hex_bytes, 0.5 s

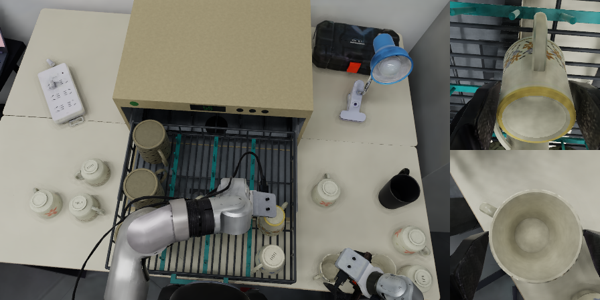R 260 905 88, -47 82 33, 58 1 81, 80. L 11 810 197, -1 100 2, -1 2 -100, 56. Camera 958, 0 92 40, 100 0 0

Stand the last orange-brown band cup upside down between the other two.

7F97FF85A8008008000DE7F78028638027FE8037CD
